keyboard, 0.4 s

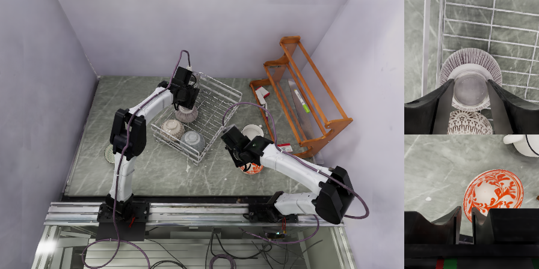R 194 845 390, 0 88 47, 89 -22 41, 16. L -34 837 676, 28 78 56, 90 0 -44, 48. Camera 957, 4 86 52, 100 -4 0

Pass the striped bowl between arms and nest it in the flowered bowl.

R> a4 r12 w5 k1 e1 j5 z4 L> a3 r34 s3 i3 l2 x45
